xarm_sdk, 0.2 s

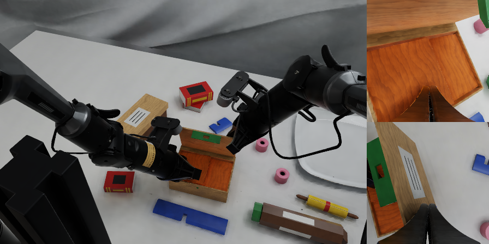R 347 -44 130, 14 46 -87, 96 -28 1, 0. L 279 26 54, 43 -56 -71, -33 -83 45, 0. Camera -100 -86 616, 66 23 -72, 32 -95 0
right.set_servo_cartesian([346.9, -43.9, 129.9, 179.6, -29.0, 73.8])
right.set_gripper_position(0)
left.set_servo_cartesian([279.3, 26.3, 54.2, 147.6, -33.0, -3.0])
left.set_gripper_position(0)

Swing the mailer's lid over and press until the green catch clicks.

right.set_servo_cartesian([324.6, -41.9, 128.8, 180.1, -30.1, 72.6])
left.set_servo_cartesian([268.0, 30.7, 59.3, 147.6, -33.1, -3.2])
